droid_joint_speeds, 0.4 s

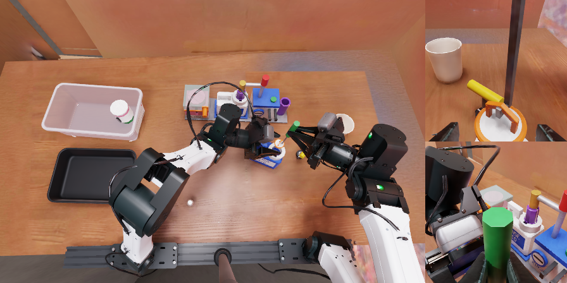R joints -12 56 39 -11 -58 -24, 292 -169 257, 63 73 -26, 75 -66 -1, 13. L joints -37 117 63 29 57 19, 302 -152 142, -11 -97 -23, -99 11 2, 51. Camera 68 36 801, 35 0 -94, -3 -100 -1

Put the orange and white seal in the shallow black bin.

[0.00, 0.00, 0.00, 0.00, 0.00, 0.00, 1.00, -0.01, -0.02, 0.03, -0.02, 0.00, 0.00, 0.44]
